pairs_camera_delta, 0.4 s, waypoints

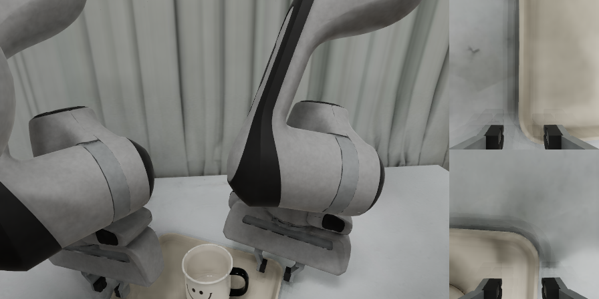R 87 205 486, -19 95 25, 94 25 -23, 33. L -183 220 456, 10 94 32, 93 3 -36, 33. Camera 421, 0 -91 -42

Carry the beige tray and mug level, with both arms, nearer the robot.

R: position x=+20 y=-67 z=-39 rotation rx=+0.3 ry=+0.2 rz=-0.9 grip=+7 | L: position x=-9 y=-78 z=-26 rotation rx=+1.2 ry=-1.2 rz=+0.1 grip=+7
